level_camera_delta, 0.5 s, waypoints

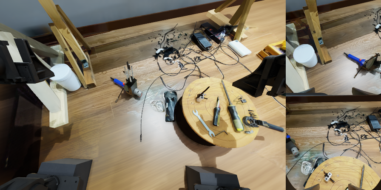R 322 281 179, -27 62 74, 95 2 32, 58. L -325 263 197, 2 67 74, 100 0 -3, 74. Camera 635, 0 90 43, 100 0 0

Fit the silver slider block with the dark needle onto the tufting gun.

R504550505504445507499
